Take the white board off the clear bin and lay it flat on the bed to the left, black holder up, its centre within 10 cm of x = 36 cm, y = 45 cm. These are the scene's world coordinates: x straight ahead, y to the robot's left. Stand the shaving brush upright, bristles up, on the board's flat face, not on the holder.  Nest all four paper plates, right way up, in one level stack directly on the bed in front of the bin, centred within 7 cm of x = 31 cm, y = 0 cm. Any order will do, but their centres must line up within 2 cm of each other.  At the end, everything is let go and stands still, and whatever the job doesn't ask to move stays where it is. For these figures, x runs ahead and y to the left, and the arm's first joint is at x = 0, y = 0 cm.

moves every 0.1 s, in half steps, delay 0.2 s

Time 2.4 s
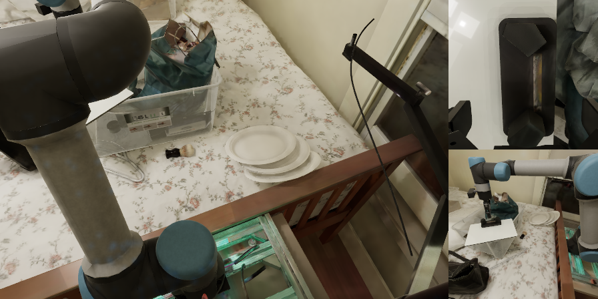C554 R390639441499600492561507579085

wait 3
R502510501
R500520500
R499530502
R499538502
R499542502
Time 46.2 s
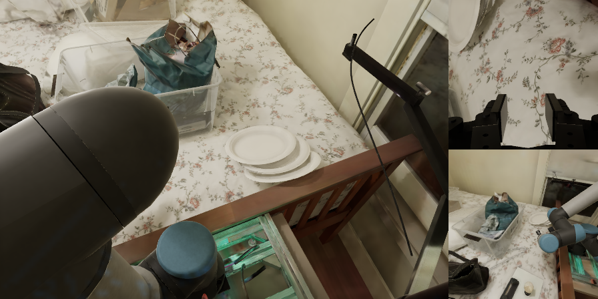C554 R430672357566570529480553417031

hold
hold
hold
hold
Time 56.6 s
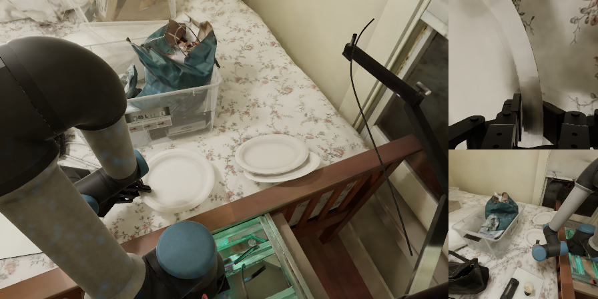C554 R433707361563572528435569468008

R493504478
R498502487
R501502494
R503502495
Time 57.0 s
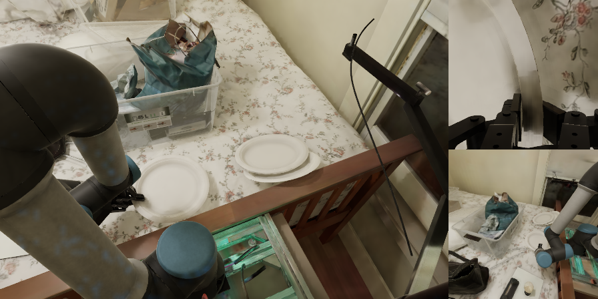C554 R430707355562573530434569469008

R502502496
hold
hold
hold
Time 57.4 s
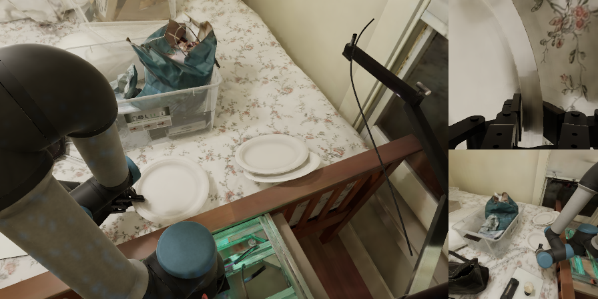C554 R430708355562573530434569469008

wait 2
R500504500
R500508500
R500512500
R500514500
R500514500
R500512500
R500510500
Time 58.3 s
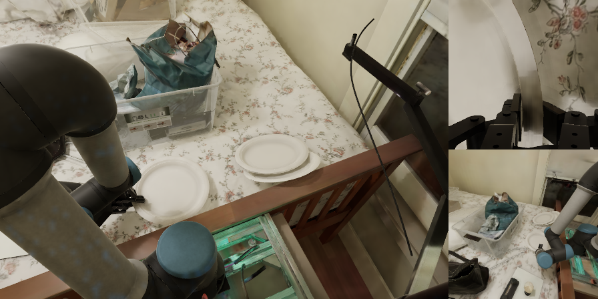C554 R430709355562573530434569469008

R500510500
R500510500
R500510500
R500512500
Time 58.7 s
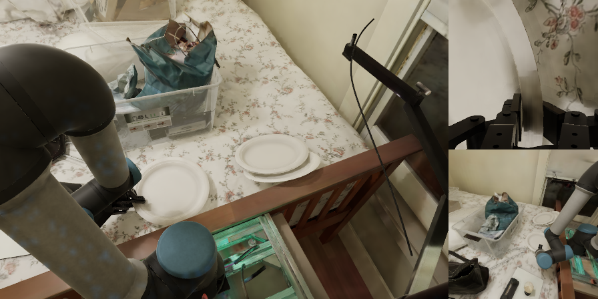C554 R430710355562573530434569469008

R500512500
R500510500
R500510500
R500510500
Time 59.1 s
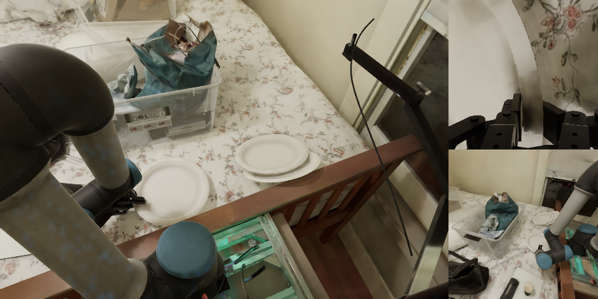C554 R430711355562573530434569469008

R500510500
R500510500
R500510500
R500510500
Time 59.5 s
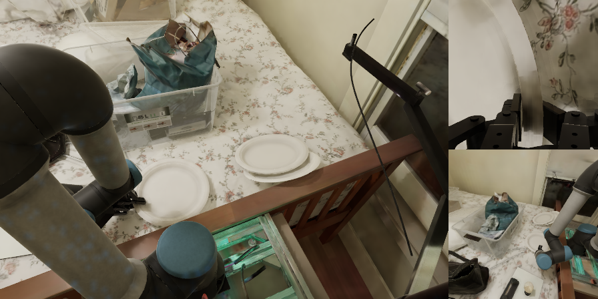C554 R430712355562573530434569469008

R500508500
R500506500
R500504500
hold
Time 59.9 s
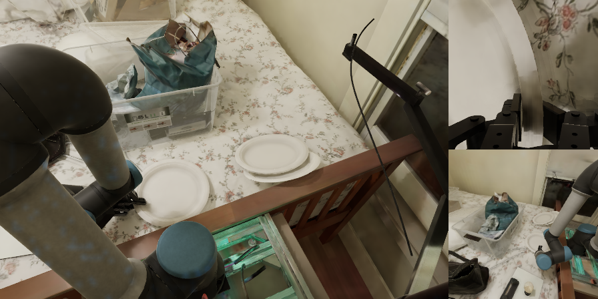C554 R430713355562573530434569469008

hold
hold
R500500500498500499524
R500500500498500499524
R500500500498500499524
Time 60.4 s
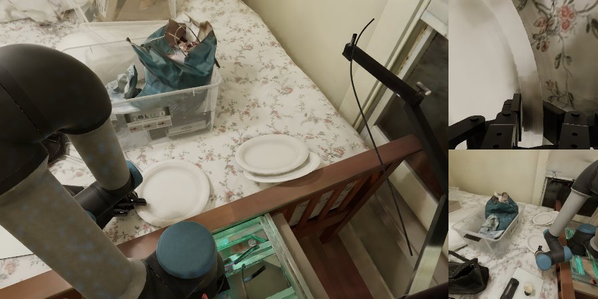C554 R430713355562573530434569469008

R500500500500500500524
R500500500500500500516
hold
hold
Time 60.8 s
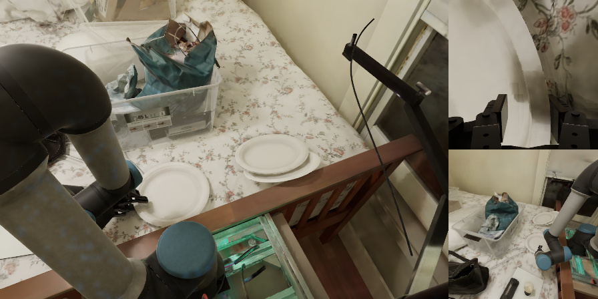C554 R430713354562573529435569469031

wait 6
R490496497
R481494492
R473490488
R467488485
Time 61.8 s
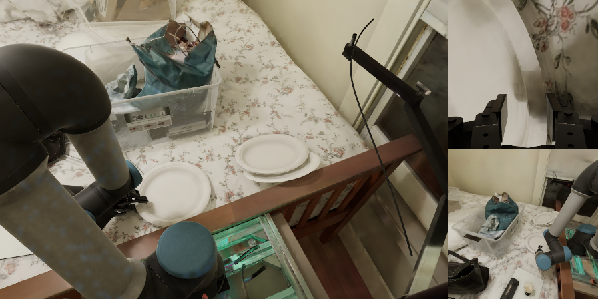C554 R429713354562573529435569469031

R471488487
R474482489
R475476491
R477468492
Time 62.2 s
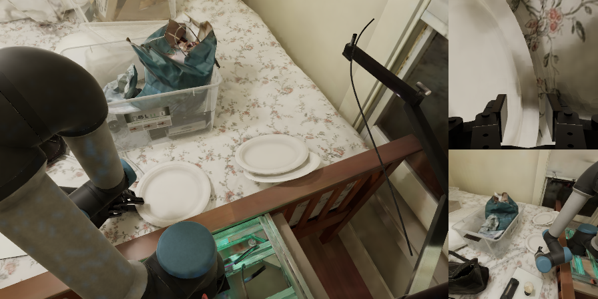C554 R426712353562572529435569469031

R477462492
R479458493
R480456492
R480456492
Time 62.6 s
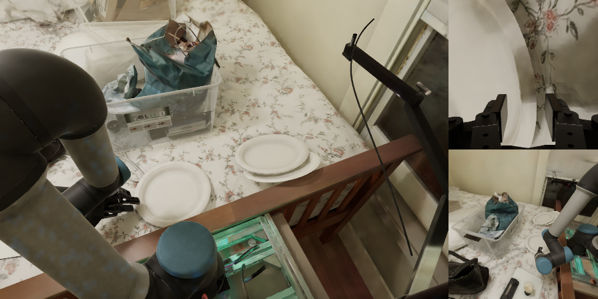C554 R424709352562572529435569469031

R480456492
R485464494
R488474496
R492484498
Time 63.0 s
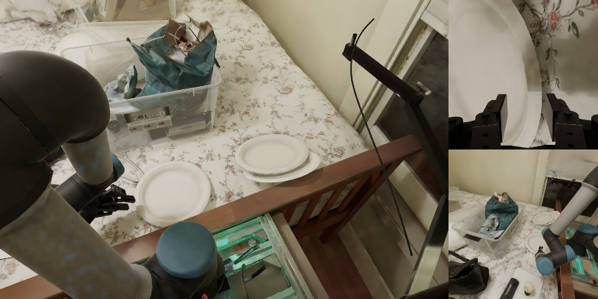C554 R421704351562572529435569469031

R496490500
R496494500
R497496501
hold
